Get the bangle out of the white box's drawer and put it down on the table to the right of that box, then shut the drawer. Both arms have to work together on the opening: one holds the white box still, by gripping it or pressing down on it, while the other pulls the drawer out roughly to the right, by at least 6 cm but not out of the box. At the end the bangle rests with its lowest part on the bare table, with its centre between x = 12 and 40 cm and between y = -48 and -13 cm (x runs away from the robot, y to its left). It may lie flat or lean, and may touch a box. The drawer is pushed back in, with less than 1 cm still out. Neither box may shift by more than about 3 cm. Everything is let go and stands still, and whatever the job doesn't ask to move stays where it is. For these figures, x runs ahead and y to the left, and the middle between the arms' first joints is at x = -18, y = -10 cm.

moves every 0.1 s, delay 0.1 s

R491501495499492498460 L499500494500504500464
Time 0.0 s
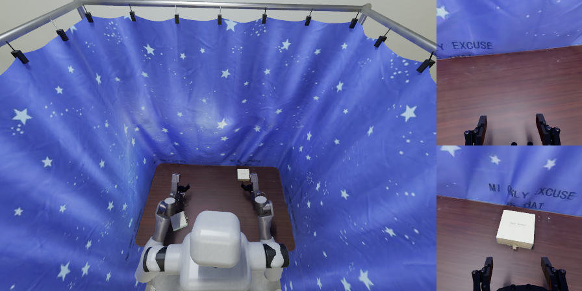C551 R561779401488556582599499516070e579773274 L447780399514557581599499484070e414769273

R482502490497485495460 L498501489500507500465
R476503486496482493468 L494502483500508501476
R470502484497482493488 L494502479500508501494e464474478
R481501489499489496500 L494502486500505501500e473479485
R480501488498490497500 L494503486500505502500
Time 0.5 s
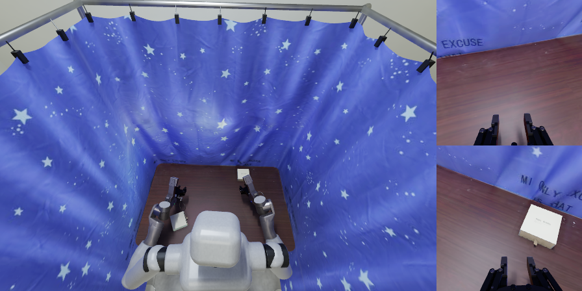C551 R549780395472561574591492541028e590770276 L446781392524557579596499472035e404762266

R473503485497487496500 L496502482500506500500
R475502487498488496500 L495502483500505501500
R475502487498488496500 L495503482500505501500
R470503484498485495500 L495503480500507500500
R475501487499488496500e517490515 L495503483500506501500
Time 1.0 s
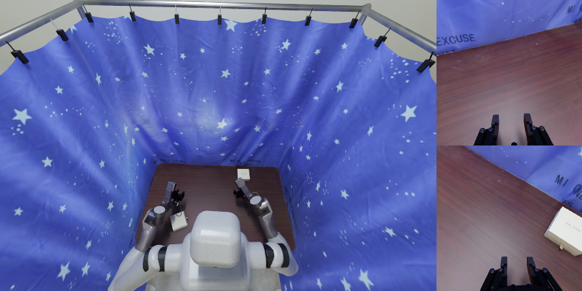C551 R536782387461567563579489560028e598766281 L445781383533556576592498462035e396753258

R476502487498488496500 L494504483500505501500
R472503485498486495500 L496503480500506500500
R476502487498488496500 L495504482499505501500
R476503487498488496500 L495504482499505501500
R472504486498486495500 L496503480500507501500
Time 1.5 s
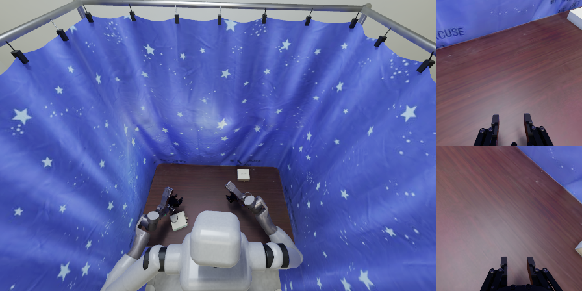C551 R523784380453572551564487576028e603762290 L443782375540556572588498453035e392743249

R477504488498488496500 L496503483500506501500
R477503489499488496500 L495504483500505501500
R473505486498486495500 L496504481500506500500
R476504488498489496500 L496505483500505500500
R476504489499489496500 L495505483500505501500
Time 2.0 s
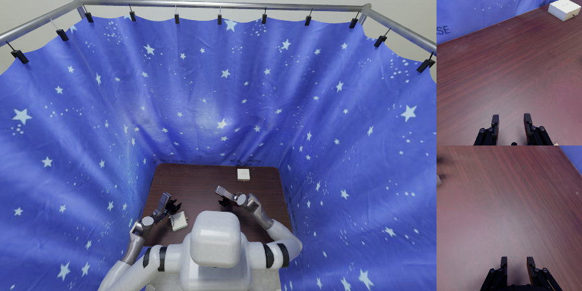C551 R510786373449577537544486589028e604758302 L442783366547556568582499443035e391735242

R471505485498486495500 L495505480500506500500
R475504488498488496500e494490529 L495505483499505500500
R476503490499488496500 L494506483499505501500
R472506487498486495500 L496505481500506501500
R475504489498488496500 L496506484500504500500
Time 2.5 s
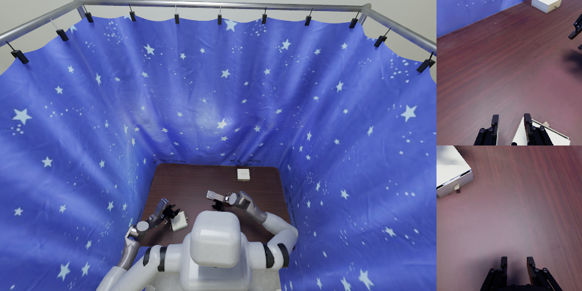C551 R497789365448583521521489597028e600754315 L441785357555556562575500434035e392730237

R475505490499488496500 L496506483500505500500
R472507487498486496500 L496506481500507500500
R475506488498488497500 L496506484499505500500
R476506490499489496500 L496507484499504501500
R473508488498487495500 L498507482500506501500
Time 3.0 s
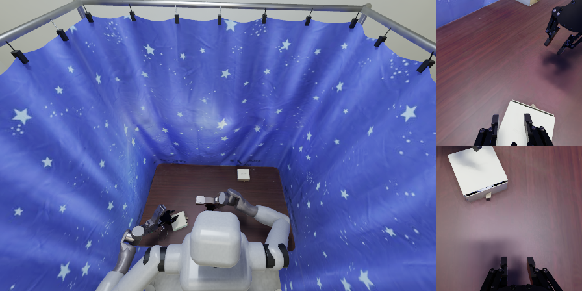C551 R485793359450586507500492600028e591750327 L440788349561556557569500427035e394725233

R475506488498488496500 L497507484500505500500
R480506492499489497500 L497506487500504500500
R483506493499490497500 L498505489500504500500
R485506494499491497500 L499505491500504500500
R488504496499493498500 L498505493500503500500e505505497
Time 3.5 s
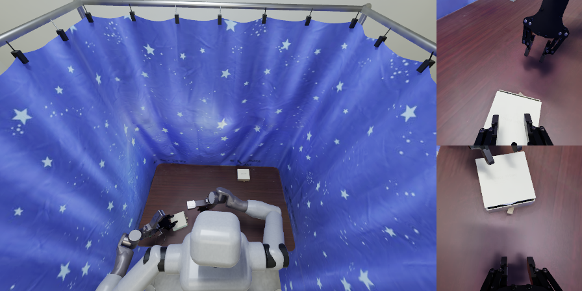C551 R474796353455589495480496598028e582746336 L440790342565555552562500422035e395723231

R492503498500495498500 L499503494e506506496
R494502498500495498500 L499501497500502500500
R494503497499494498500 L500502497500504500500
R494503498499493498500 L499502497501504501500
R493503498499493497500e488487511 L499502497501503501500e502504500
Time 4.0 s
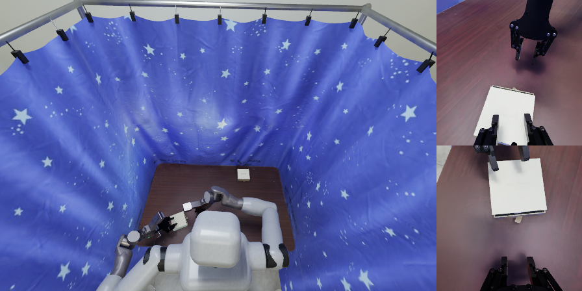C551 R471798351459590489470498595028e576743340 L440791340568556548558500418035e395724231

R493502498499493497500e488486512 L500502496500503500500e502505500
R496501500500495498500 L499501498
hold
hold
hold
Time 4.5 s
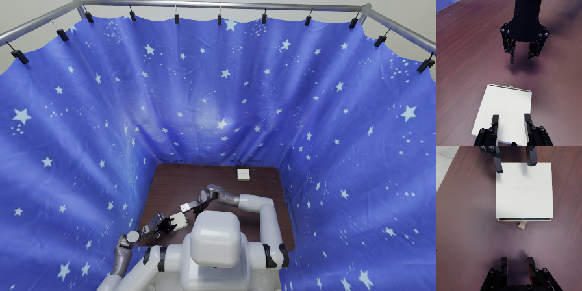C551 R469799351462591486463499593028e570740342 L440792339569556546556500417035e395726232

hold
R491507499 L500505504
R482514499 L501509508
R477516497 L501511510
R476515496499499500500 L501511509
R478512495 L501511507
R481509494 L502510505
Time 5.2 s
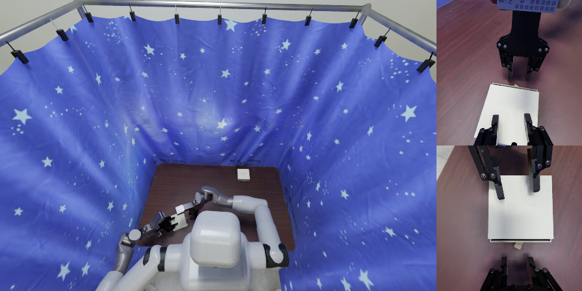C551 R459805350462591484462500593028e564742342 L440797342569556546556500417035e393728235

R488505495 L501509502
R493503497 L501508501
R498502500500501500472 L500505501
R499501500500500500472 L499505499
R500501500500500500484 L498504498
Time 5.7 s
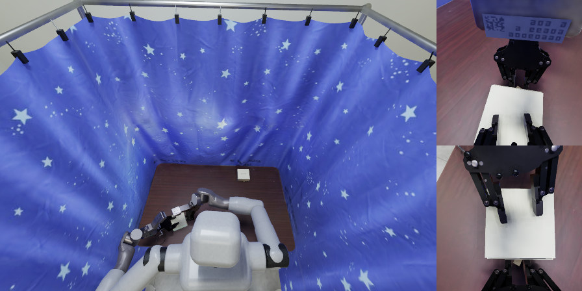C551 R456806348462591485463500593014e560743341 L441799343570555546555501417035e392730237

R500500500500500500487 L498504498
R500500500500500500487 L498504498
R500500500500500500487 L498504498
R506500502 L498504498
R511500504 L498504498
R522501509 L499504499
R528501511 L499504499
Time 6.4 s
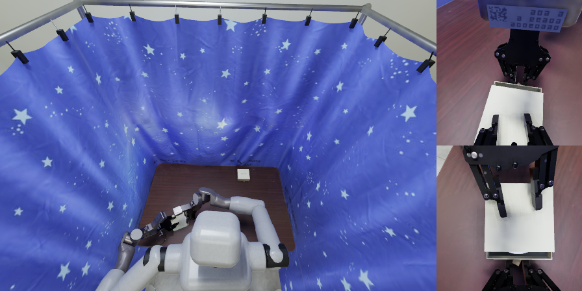C551 R459806350462591484462500593014e563743341 L441799343570555546555501417035e392730237

R521501508 L498504499
R517500507 L498504498
R517500507 L498504498
R518501507 L498504498
R515501506 L498504498
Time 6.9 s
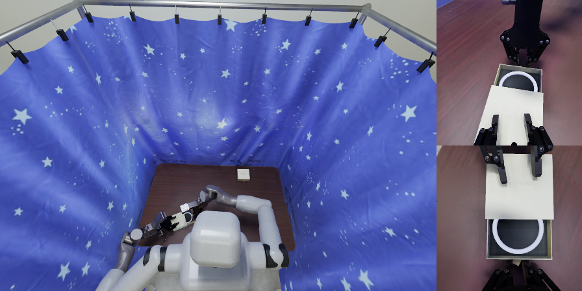C551 R469806354462591484462500593014e571741342 L441799343570555546555501417035e392730237

R510501504e509494502 L498504498
R508500504e507494503 L498504498
R508500504 L498504498
R509501504 L498504498
R508501503 L498504498
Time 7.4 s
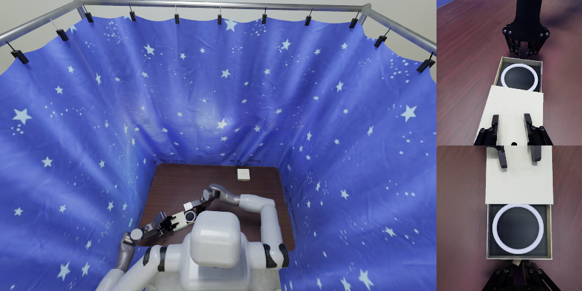C551 R473806355462591484462500593014e575740342 L441799343570555546555501417035e392730237

R507500503 L498504498
R504500502500500500514 L498501498
R502501501500500500506 L498499498
hold
hold
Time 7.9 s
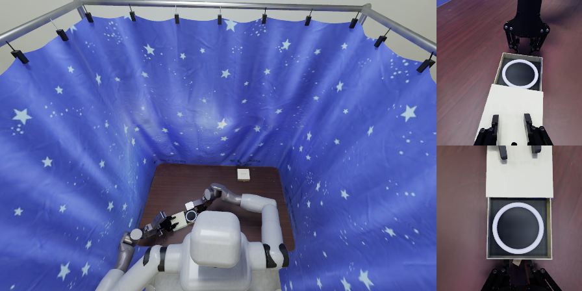C551 R474806356462591484462500593020e576740342 L440799343569555546555500417035e392729237

hold
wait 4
R502491501500508499500
R505483502500515498500
R499481501500518499500
R495485501500518499500
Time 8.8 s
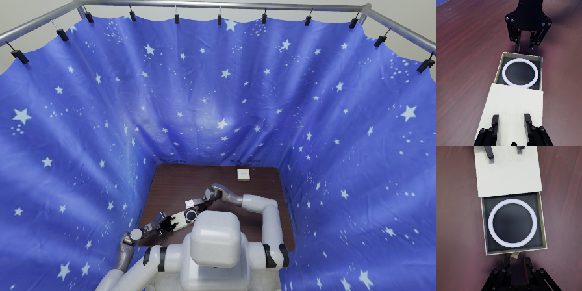C551 R476802358462592492480500598020e577740341 L440799343569556546555500417035e392729237

R489490498500517500500
R485492498500517500500
R484496497499517499500
R489497504501519496500e488456527
R495498506501516496500e489465520
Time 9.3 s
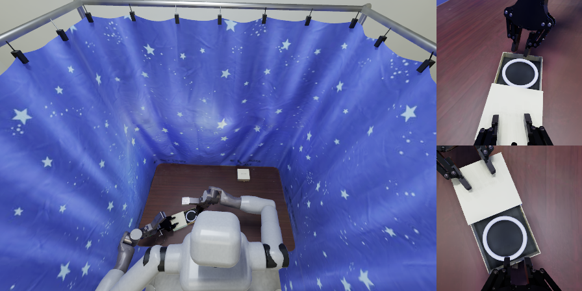C551 R469798356460592500504502600020e574740342 L440799343569556546555500417035e392729237

R496500506501516495500e487479513
R496500506501515495500e486491507
R493500502501512497500
R494500500501507499500
R493500498499509500500e491503500
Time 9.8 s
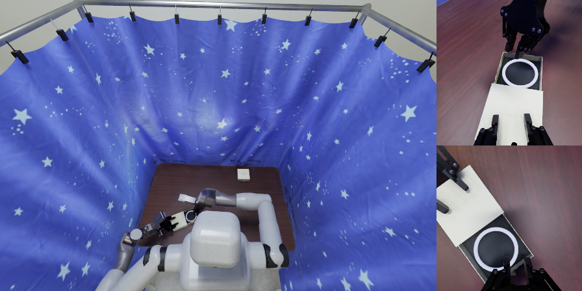C551 R467799358466594509527500596020e568735346 L440799343569556546555500417035e392729237

R492500500499513499500e488500501
R493500501500511499500
R495499499500504500500
R498500499e498495503
Re499494503
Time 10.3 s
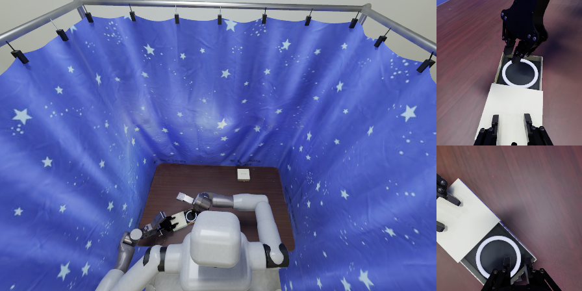C551 R465799358468594513539501592020e565736345 L440799343569556546555500417035e392729237

hold
hold
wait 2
R499505500
R498512500
R498513499e496490505
